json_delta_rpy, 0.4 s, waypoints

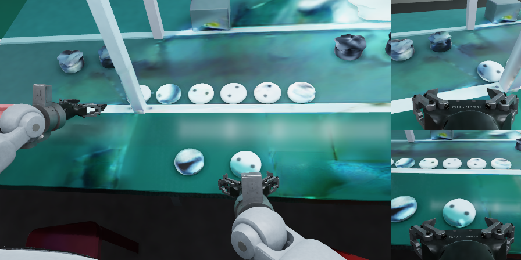R 450 -190 47, 78 7 -62, 9 -100 -1, 101. L 679 301 65, 77 -15 -62, -20 -98 0, 99. Camera 1 -200 855, 58 16 -80, 10 -99 -12

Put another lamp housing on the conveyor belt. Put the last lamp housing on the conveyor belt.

{"right": {"position": {"x": -0.1, "y": 0.1, "z": -0.1}, "grip": 1.00}, "left": {"position": {"x": -100.6, "y": -77.9, "z": 0.8}, "rotation": {"roll": -0.4, "pitch": -0.4, "yaw": -8.8}, "grip": 1.00}}
